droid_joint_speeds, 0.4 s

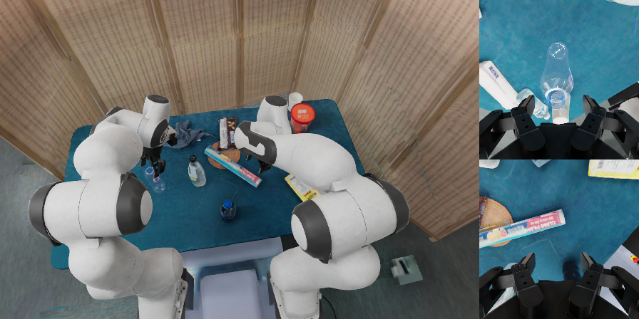R joints 14 -10 -1 -144 13 127 14, 405 -121 201, -13 16 -98, -82 -57 2, 65. L joints 9 -2 -11 -137 18 115 -12, 410 297 188, -29 30 -91, -71 -70 0, 70. Camera -142 -26 1190, 50 -3 -87, -5 -100 1

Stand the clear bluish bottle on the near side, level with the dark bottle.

[-0.08, 0.29, -0.15, 0.35, 0.04, -0.19, -0.45, 0.23, 0.03, 0.01, -0.02, 0.00, 0.00, 0.00, 0.00, 0.18]
